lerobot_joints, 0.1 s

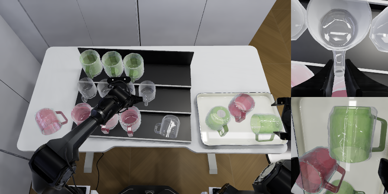R joints -43 90 -73 17 66 40, 280 -491 153, 35 1 -94, -94 -1 -35, 99. L joints -35 99 -82 14 58 -45, 367 100 124, 40 2 -91, 7 -100 1, 13. Camera -7 -7 881, 46 3 -89, 2 -100 -2
{"right_j1.pos": -42.6, "right_j2.pos": 90.0, "right_j3.pos": -73.2, "right_j4.pos": 16.8, "right_j5.pos": 65.7, "right_j6.pos": 39.8, "right_grip.pos": 99, "left_j1.pos": -34.7, "left_j2.pos": 98.8, "left_j3.pos": -82.2, "left_j4.pos": 14.3, "left_j5.pos": 57.6, "left_j6.pos": -44.5, "left_grip.pos": 13}

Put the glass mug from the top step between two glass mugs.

{"right_j1.pos": -44.0, "right_j2.pos": 91.8, "right_j3.pos": -72.4, "right_j4.pos": 15.5, "right_j5.pos": 64.8, "right_j6.pos": 38.8, "right_grip.pos": 100, "left_j1.pos": -34.8, "left_j2.pos": 99.3, "left_j3.pos": -82.2, "left_j4.pos": 15.5, "left_j5.pos": 57.0, "left_j6.pos": -45.4, "left_grip.pos": 0}
